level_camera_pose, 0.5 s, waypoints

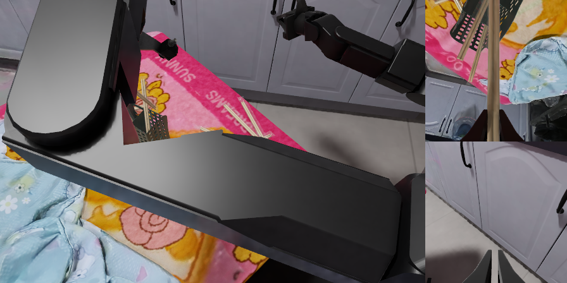R 205 586 862, -50 36 79, 84 0 54, 5. L -200 429 480, -42 90 14, 1 15 -99, 9. Camera 739, 0 82 57, 100 0 0
R551646466450536579584500554005 L450607370458590514501515401009

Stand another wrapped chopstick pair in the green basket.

L443608380433573509488502401004
